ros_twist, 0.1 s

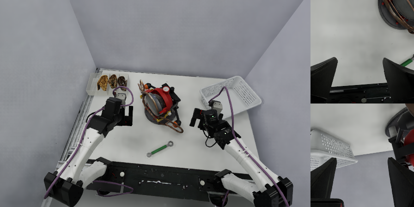R 292 -188 179, 77 4 -64, 5 99 13, 91. L 254 241 194, 66 -9 -74, -2 -99 10, 92. Camera -130 46 985, 53 3 -84, 9 -100 2

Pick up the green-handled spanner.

right_twist: {linear: {x: 0.000, y: 0.000, z: 0.000}, angular: {x: 0.00, y: 0.00, z: 0.00}}
right_gripper: {position: 0.091}
left_twist: {linear: {x: -0.006, y: -0.036, z: -0.024}, angular: {x: 0.38, y: 0.07, z: -0.61}}
left_gripper: {position: 0.092}
